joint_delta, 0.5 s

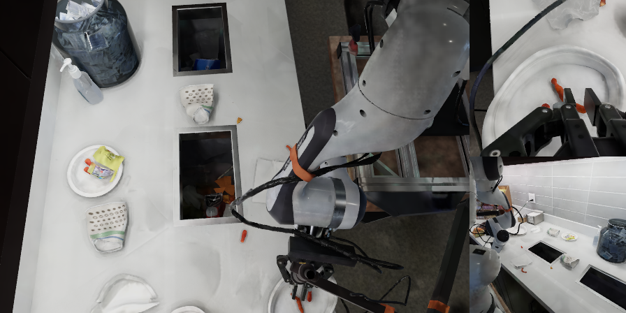R joints 40 25 16 -134 147 148 6, 280 515 42, 13 81 -58, 99 -16 0, 18. Camera 431 499 904, 0 -36 -93, -100 0 0

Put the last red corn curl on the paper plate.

R453352532403266582673518
